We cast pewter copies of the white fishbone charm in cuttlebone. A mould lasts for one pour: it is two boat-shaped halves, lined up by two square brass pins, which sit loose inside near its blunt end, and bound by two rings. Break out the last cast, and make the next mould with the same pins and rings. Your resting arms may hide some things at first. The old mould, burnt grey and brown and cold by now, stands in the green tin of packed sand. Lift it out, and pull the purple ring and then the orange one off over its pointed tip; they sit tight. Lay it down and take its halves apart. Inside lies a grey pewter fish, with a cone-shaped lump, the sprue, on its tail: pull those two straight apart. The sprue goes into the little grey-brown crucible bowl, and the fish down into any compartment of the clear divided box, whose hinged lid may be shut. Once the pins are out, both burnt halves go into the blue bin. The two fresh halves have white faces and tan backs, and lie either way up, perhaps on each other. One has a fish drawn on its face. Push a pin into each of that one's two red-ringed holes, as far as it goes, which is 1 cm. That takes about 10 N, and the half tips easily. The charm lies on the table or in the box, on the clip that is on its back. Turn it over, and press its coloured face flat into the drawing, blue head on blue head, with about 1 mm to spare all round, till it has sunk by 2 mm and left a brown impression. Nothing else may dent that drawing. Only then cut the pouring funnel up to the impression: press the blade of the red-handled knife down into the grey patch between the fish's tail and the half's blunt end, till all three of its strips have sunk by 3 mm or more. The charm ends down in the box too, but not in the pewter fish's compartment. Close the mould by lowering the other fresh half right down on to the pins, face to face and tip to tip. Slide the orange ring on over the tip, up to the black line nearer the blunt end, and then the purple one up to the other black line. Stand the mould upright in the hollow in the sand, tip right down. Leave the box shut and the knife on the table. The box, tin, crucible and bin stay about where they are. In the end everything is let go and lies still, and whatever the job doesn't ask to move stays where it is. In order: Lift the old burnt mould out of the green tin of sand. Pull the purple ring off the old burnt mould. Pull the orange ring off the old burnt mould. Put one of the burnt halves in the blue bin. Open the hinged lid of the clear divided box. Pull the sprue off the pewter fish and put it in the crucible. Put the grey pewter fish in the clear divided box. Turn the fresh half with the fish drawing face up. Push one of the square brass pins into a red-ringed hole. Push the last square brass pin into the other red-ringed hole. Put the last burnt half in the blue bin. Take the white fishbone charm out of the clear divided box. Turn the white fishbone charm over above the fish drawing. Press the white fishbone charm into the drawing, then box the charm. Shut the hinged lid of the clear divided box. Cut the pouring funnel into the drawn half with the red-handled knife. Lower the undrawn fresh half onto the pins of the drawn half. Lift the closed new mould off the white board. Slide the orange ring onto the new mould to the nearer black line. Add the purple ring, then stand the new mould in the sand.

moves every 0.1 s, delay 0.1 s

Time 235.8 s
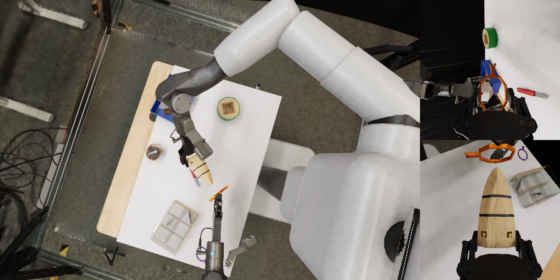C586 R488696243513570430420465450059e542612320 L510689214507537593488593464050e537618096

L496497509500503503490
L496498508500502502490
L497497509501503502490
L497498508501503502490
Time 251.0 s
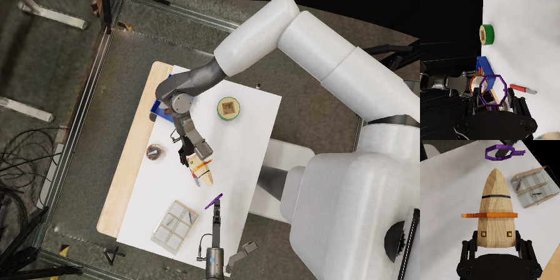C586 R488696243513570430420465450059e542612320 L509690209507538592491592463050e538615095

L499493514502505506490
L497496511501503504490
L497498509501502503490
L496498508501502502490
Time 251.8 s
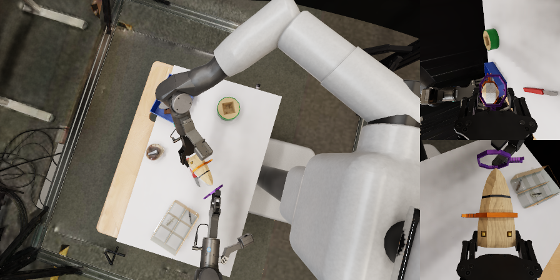C586 R488696243513570430420465450059e542612320 L508689216511537592480592465050e535620097

L499499502
hold
hold
hold
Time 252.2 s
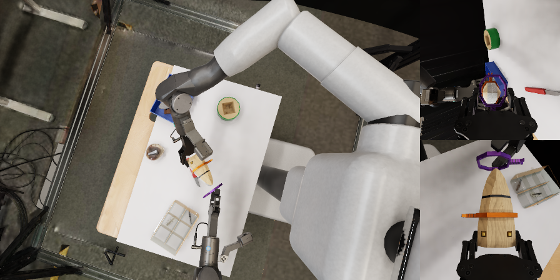C586 R488696243513570430420465450059e542612320 L508688217511537592479592466050e535623098

hold
L493500506501501501490
L487501512
L484500517
L486501517
L491500511
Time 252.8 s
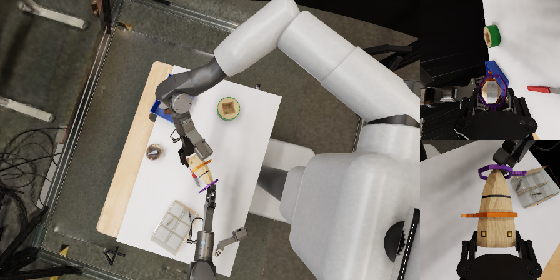C586 R488696243513570430420465450059e542612320 L503690223511537592478592466050e533627101

L492500509
L492500510
L493499508
L493499507
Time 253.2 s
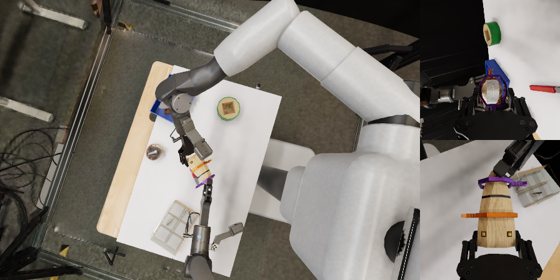C586 R488696243513571430420465450059e542612320 L501690226511537592478592466050e530630104

L493499507
L493499507
L494499507
L494499507
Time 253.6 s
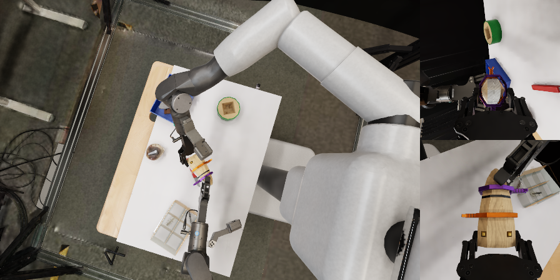C586 R488696243513571430420465450059e542612320 L499691228512536592478592466050e529632106

L493499506
L494499504
L495498502
L496498501
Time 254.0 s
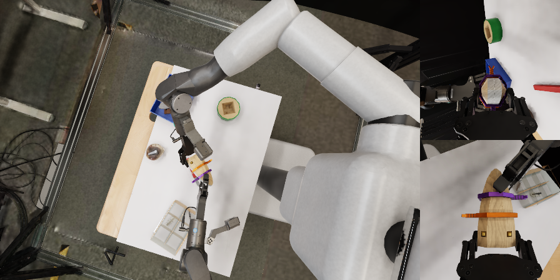C586 R488696243513570430420465450059e542612320 L498691230512537592478592466050e528633107

L497498501
L497498501
L498498501
L498499500
L498499500
L498499500
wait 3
L500499500
L501499499
L501499499500501501519
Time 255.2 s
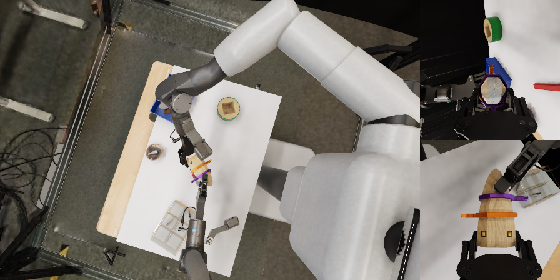C586 R488696243513570430420465451059e542612320 L497691230511536592478592467050e528633107

L501499499500501501520
L501500499500500500517
L503503498499501499505
L505503498
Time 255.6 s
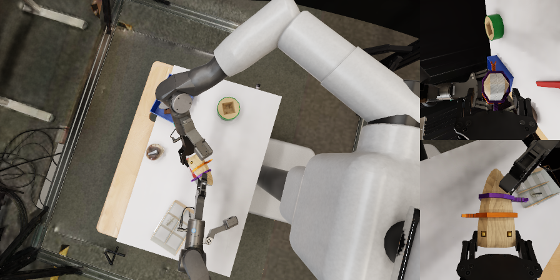C586 R488696243513571430420465450059e542612320 L496690230511536593477592467067e528633107

L503503498
L502502498
L500498489
L499495482
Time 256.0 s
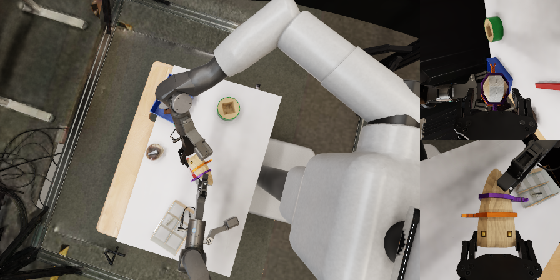C586 R488696243513571430420465450059e542612320 L498689229512536593478592468068e528632106

L496495479
L497497487
L498497489
L499497489
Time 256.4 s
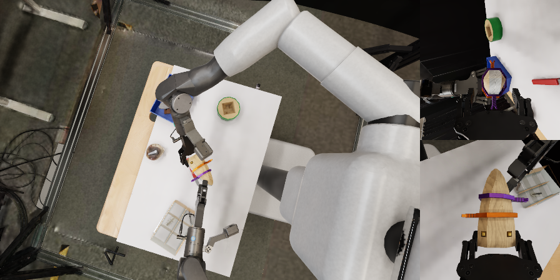C586 R488696243513570430420465450059e542612320 L497687224512536593478592467068e530629104

L497497488
L498498490
L498498490
L498497490
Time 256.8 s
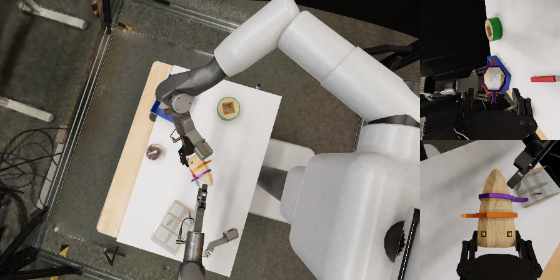C586 R488696243513570430420465450059e542612320 L496686221512536593478592467068e531627102

L498497490
L498498493
L499500496
L499500497
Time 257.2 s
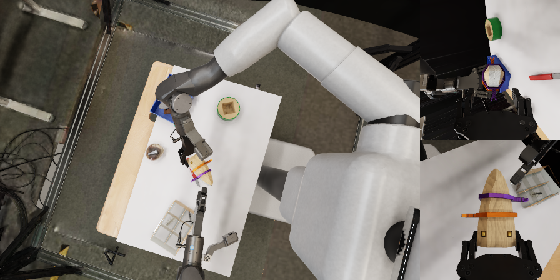C586 R488696243513570430420465450059e542612320 L496686219512536593478592467068e531625101

L499500497
L499500497
L499500497
hold
hold
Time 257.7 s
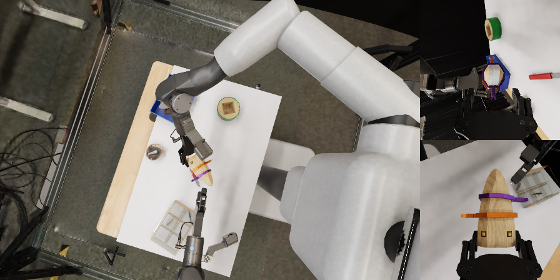C586 R488696243513570430420465450059e543611321 L496686218512536592478592467068e531625101

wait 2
R504498507501498508490
R508496515502497516490
R512494521505496517490
R513494520507496516490
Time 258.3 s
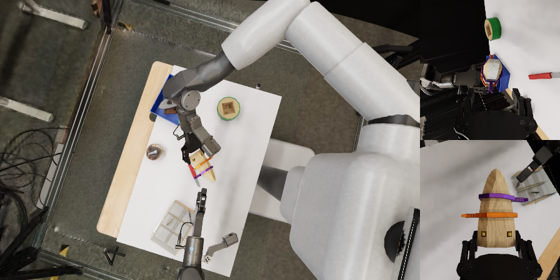C586 R490696247504574432428456447059e548609326 L496686218512536592478592467068e531625101

R513493519508495516490
R513494520509494516490
R513494519509494516490
R512494519509495516490
